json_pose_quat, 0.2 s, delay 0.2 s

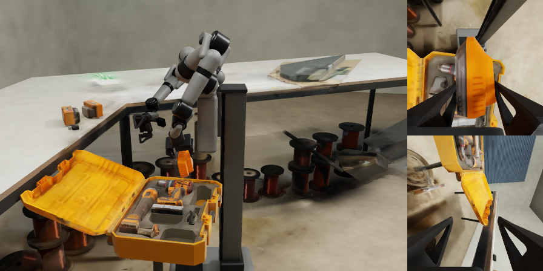R 352 55 1005, 18 92 -34, 18 31 93, 89. L 136 351 1015, -20 -38 -90, -98 8 18, 66. Base. Camera 81 2059 1728, -2 -94 -34, -100 2 0
{"right": {"position": [0.352, 0.055, 1.005], "rotation": [0.024, 0.125, 0.810, 0.572], "gripper": 0.089}, "left": {"position": [0.136, 0.351, 1.015], "rotation": [0.207, 0.674, -0.706, 0.068], "gripper": 0.066}, "base": [0.000, 0.000, 0.000]}

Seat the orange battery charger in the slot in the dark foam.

{"right": {"position": [0.351, 0.056, 1.005], "rotation": [0.022, 0.126, 0.810, 0.572], "gripper": 0.090}, "left": {"position": [0.078, 0.412, 1.006], "rotation": [0.178, 0.653, -0.735, 0.042], "gripper": 0.026}}
